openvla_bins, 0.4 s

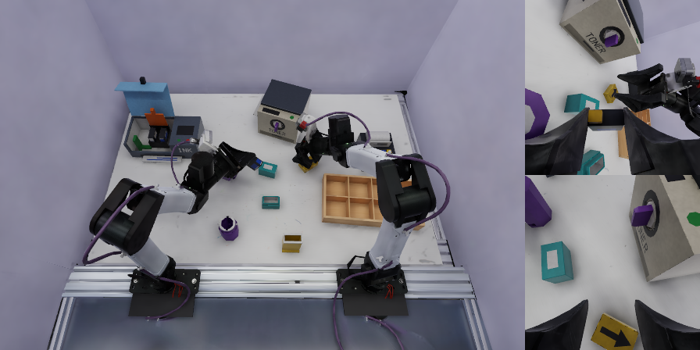R 125 -79 1051, -73 -12 67, 50 -76 41, 62. L -49 -56 981, 55 -59 59, 49 -34 -80, 44. Camera 957, -1 -47 -88

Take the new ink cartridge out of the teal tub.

128 128 128 128 128 128 184 128 128 128 128 129 128 0
